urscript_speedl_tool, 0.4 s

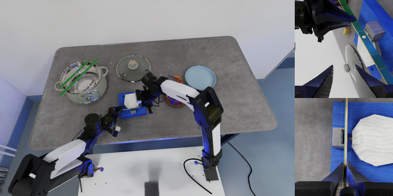R -52 826 423, -48 87 -9, -19 0 98, 3. L -154 770 381, 58 29 76, -33 94 -10, 30. Camera 891, -2 87 50, 100 2 0

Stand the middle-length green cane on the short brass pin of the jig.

speedl(in_tool([-0.016, 0.004, 0.029, 0.00, 0.00, -0.02]), a=5) # right
rq_move(255) # right
speedl(in_tool([0.000, 0.000, 0.000, 0.00, 0.00, 0.00]), a=5) # left
rq_move(168) # left
